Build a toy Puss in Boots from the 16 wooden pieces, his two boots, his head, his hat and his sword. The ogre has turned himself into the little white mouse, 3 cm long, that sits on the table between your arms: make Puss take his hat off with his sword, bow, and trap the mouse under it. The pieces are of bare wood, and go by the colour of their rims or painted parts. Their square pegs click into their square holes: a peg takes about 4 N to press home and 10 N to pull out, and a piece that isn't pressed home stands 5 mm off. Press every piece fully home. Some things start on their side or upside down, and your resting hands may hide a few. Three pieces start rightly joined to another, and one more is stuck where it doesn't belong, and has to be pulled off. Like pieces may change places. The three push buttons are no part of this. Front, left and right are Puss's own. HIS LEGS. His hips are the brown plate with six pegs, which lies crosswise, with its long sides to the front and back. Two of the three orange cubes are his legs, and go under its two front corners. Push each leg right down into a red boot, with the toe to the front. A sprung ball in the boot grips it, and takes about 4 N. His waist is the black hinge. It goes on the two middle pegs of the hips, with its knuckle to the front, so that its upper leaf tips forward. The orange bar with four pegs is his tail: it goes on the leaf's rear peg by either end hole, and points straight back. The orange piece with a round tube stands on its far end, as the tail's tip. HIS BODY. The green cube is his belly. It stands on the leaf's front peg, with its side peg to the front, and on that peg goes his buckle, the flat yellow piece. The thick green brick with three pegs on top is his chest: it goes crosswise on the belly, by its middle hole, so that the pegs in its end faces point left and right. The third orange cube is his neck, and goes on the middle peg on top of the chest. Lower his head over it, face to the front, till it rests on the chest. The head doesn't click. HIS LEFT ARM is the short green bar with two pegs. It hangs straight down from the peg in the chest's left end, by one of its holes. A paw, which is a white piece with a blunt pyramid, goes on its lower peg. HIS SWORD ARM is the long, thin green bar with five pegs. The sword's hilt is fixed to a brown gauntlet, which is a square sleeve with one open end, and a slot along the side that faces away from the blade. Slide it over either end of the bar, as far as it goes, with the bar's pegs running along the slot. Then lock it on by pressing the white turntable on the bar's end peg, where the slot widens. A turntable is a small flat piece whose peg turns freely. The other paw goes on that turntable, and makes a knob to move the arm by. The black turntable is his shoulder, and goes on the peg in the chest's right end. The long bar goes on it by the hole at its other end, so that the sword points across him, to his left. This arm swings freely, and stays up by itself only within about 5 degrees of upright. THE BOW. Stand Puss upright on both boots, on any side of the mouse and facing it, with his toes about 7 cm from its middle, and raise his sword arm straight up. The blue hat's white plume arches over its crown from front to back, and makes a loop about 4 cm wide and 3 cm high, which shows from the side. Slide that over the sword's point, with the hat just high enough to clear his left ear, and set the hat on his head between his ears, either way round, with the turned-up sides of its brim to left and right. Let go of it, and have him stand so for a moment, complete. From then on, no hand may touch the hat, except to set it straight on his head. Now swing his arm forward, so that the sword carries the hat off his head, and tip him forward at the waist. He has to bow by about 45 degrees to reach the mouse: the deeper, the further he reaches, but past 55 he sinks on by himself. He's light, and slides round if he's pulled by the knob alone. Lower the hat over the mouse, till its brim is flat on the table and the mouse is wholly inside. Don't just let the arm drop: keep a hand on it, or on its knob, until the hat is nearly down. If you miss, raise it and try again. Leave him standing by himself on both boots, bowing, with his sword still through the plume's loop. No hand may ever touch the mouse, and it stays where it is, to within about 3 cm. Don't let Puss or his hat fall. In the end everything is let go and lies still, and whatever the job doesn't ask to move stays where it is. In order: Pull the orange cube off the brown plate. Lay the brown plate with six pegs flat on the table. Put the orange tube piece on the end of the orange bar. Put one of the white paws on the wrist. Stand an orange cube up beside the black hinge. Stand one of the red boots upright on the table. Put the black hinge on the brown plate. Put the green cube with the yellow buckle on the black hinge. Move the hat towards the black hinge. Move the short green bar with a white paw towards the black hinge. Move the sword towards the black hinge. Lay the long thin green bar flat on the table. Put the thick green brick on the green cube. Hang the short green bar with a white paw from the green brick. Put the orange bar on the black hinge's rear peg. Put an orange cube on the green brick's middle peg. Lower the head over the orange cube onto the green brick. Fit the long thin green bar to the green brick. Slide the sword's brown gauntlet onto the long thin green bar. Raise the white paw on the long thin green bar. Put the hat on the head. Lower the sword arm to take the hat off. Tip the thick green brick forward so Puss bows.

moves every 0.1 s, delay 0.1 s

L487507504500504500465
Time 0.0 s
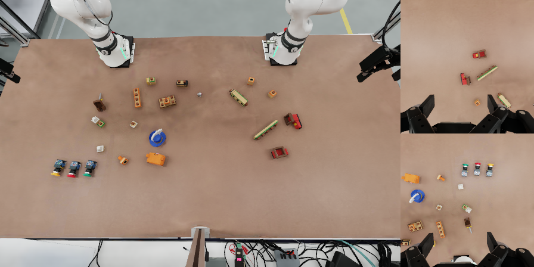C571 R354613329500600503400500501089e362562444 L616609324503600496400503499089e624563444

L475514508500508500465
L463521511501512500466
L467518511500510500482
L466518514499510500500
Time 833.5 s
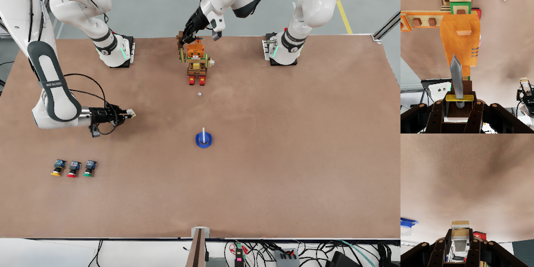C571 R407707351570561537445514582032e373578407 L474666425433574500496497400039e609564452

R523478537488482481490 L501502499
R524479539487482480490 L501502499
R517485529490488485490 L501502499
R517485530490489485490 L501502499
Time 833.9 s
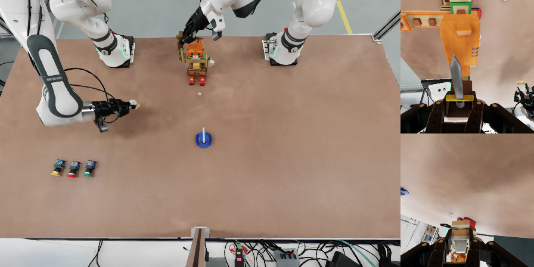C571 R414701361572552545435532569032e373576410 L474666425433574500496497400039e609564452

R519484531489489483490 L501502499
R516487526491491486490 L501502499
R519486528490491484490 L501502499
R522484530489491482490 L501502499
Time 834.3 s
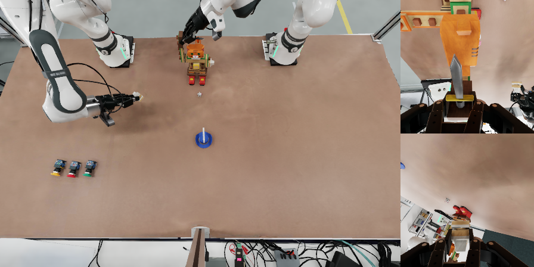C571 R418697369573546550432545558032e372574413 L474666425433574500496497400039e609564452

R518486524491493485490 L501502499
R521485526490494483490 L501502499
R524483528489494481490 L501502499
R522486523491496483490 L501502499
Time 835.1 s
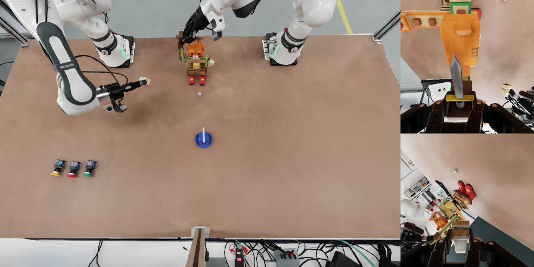C571 R429689387574532559441572536032e372572417 L474666425433574500496497400039e609564452

R528485527489497479490 L501502499
R524487522490499482490 L501502499
R526487525490498482490 L501502499
R528485528489498479490 L501502499
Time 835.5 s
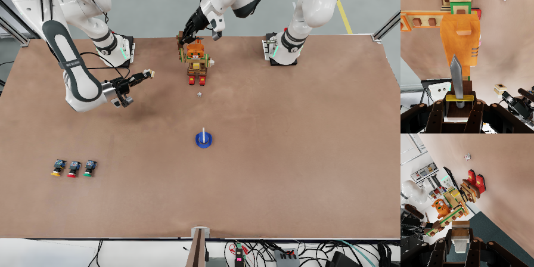C571 R434686394575524561452583527032e373571419 L474666425433574500496497400039e609564452

R524487521490499483490 L501502499
R526487524490499481490 L501502499
R527486525489500480490 L501502499
R524488520491501483490 L501502499
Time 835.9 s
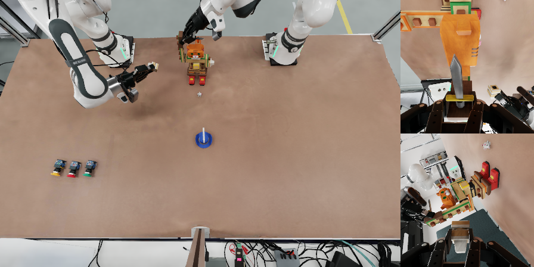C571 R440682402575515564467593517032e374570420 L474666425433574500496497400039e609564452

R523490520491501484490 L501502499
R521490518491501484490 L501502499
R521490516491502484490 L501502499
R519491513492502486490 L501502499
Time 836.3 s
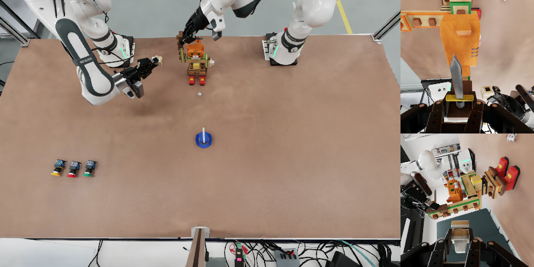C571 R445679408575508566480598510031e375570420 L474666425433574500496497400039e609564452

R517493511493503487490 L501502499
R516494508494503488490 L501502499
R515495507494504489490 L501502499
R514496506495504490490 L501502499
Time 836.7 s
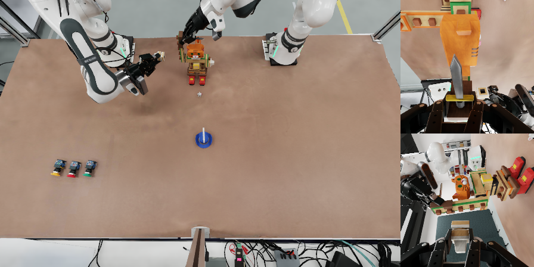C571 R448677412575504566490599505031e376570421 L474666425433574500496497400039e609564452

R514496506495504490490 L501502499
R514497505495503490490 L501502499
R513498504496503491490 L501502499
R512500502497504494490 L501502499
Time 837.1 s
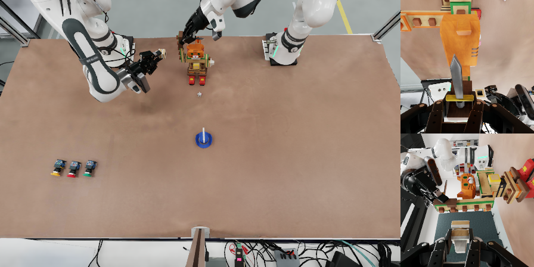C571 R449675414574501567498600501031e376570421 L474666425433574500496497400039e609564452

R511501500498504495490 L501502499
R510502498498505496490 L501502499
R509502498498505497490 L501502499
R509502498499505497490 L501502499
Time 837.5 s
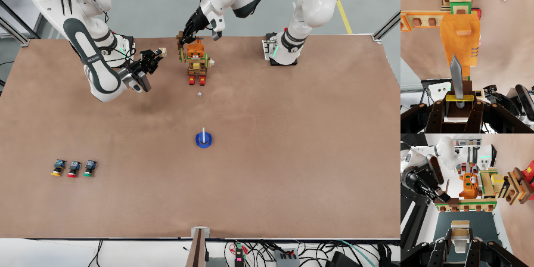C571 R450675414574500567499600501031e376570421 L474666425433574500496497400039e609564452

R508503498499504497490 L501502499
R506503499499503498490 L501502499
R504504499 L501502499
R502505498 L501502499
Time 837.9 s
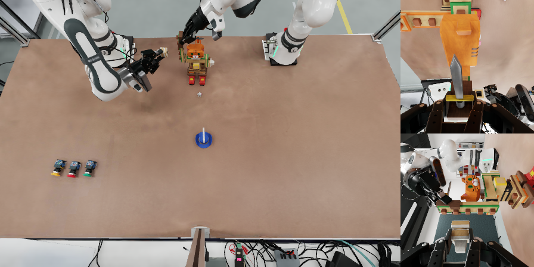C571 R452675415576498565502600500031e377570421 L474666425433574500496497400039e609564452

R501505498 L501502499
R500504497 L501502499
R500502498 L501502499
R499501498 L501502499
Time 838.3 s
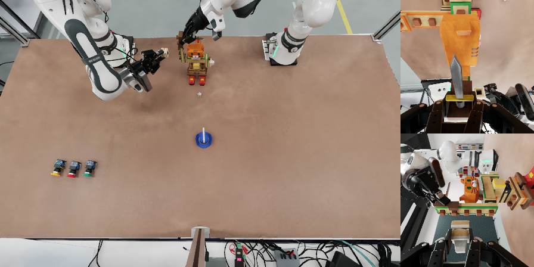C571 R452676414577499564502600500031e377571421 L474666425433574500496497400039e609564452

R500500498 L501502499
L501502499
L501502499
L501502499
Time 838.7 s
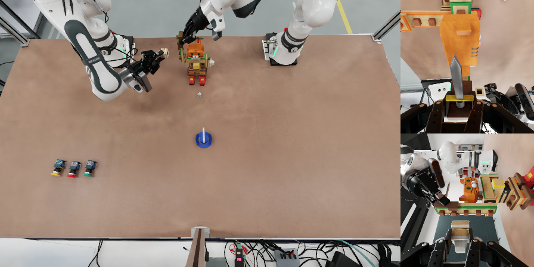C571 R452676414577499564502600500031e377570421 L474666425433574500496497400039e609564452

L501502499
R504491506 L501503499
R507483512499499502490 L501504499
R510473519498498503490 L501504499
R511466524498498504490 L501504499
R509467524498499505490 L501504499
R507469525498500505490 L501504499
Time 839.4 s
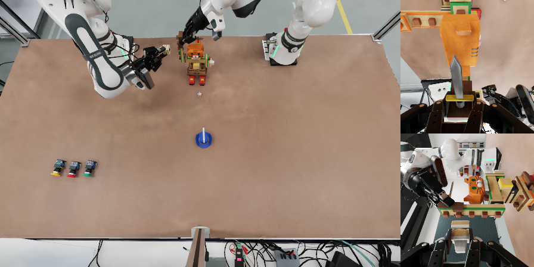C571 R456670418575499566502600499031e376568426 L474666425433574500496497400039e609564452

R506474523498500505490 L501504499
R505478521498500505490 L501504499
R504484517499500504490 L501504499
R505487514499500504490 L501504499
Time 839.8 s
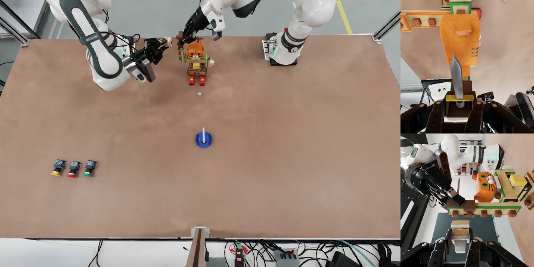C571 R458664422575502566499600497031e373565434 L473666425433574500496497400039e609564452

R506490511500501503490 L502504499
R507491510500501503490 L502504499
R506492510500501503490 L502504499
R506493509 L502504499
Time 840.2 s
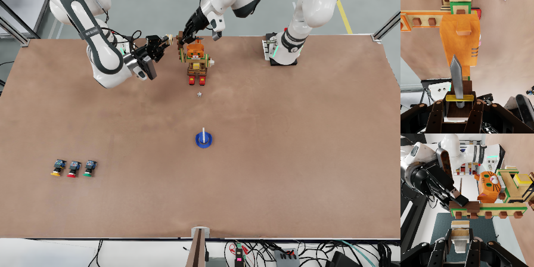C571 R460663423575503566499600497031e372564436 L473666425433574500496497400039e609564452

R506493508 L502504499
R506493508 L502504499
R505493507 L502504499
R503493507 L502504499
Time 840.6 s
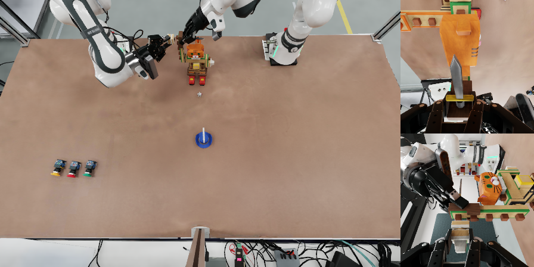C571 R462663423575503566499600497031e373564437 L473666425433574500496497400039e609564452

R502493506 L502504499
R501493506 L502504499
R501493505 L502504499
R501493506 L502504499
R500493505 L502504499
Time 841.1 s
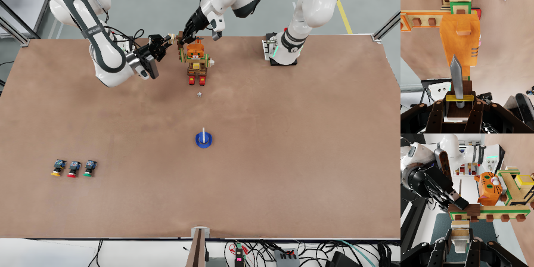C571 R462663424575503566498600497031e373564438 L473666425433574500496497400039e609564452

R499495505 L502504499
R498497503 L502504499
R497499500 L502504499
R498501499 L502504499
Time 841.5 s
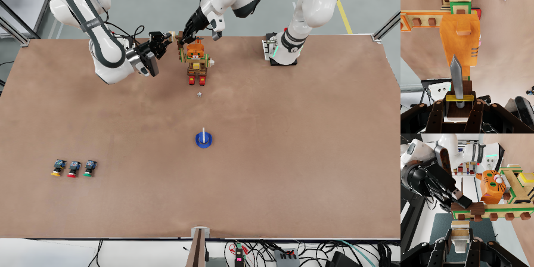C571 R462661425575505566496600496031e371563441 L473666425433574500496497400039e609564452

R499502498 L502504499
R500502498 L502504499
R501501499 L502504499
R501501499 L502504499
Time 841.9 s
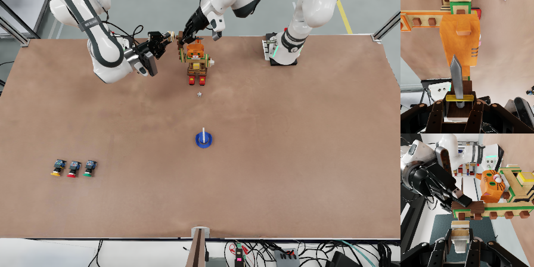C571 R462661425576505565496600497031e371563441 L473666425433574500496497400039e609564452

R501501499 L502504499
R501501499 L502504499
R501501499 L502504499
R501501499 L502504499
R503501498501501499490 L502504499
R505501497 L502504499
R506502497 L502504499
R505502498 L502504499
R504502499 L502504499
R503502498 L502504499
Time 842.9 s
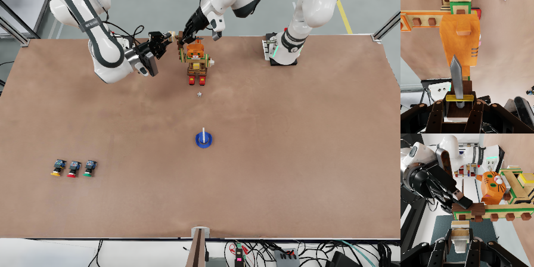C571 R463661425576504565496600498031e371563441 L473666425433574500496497400039e609564452

R503502498 L502504499
R502502498 L502504499
R502502498 L502504499
R502502498 L502504499
R502502499 L502504499
L502504499
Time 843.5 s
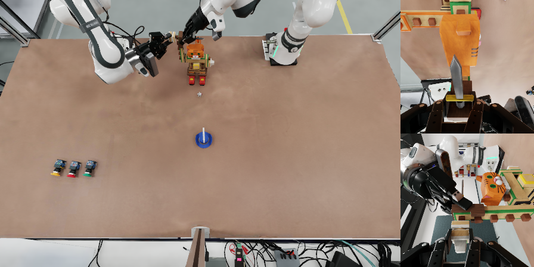C571 R463661424576504565496600498031e371563440 L473666425433574500496497400039e609564452

L502504499
L502504499
L502504499
L502504499
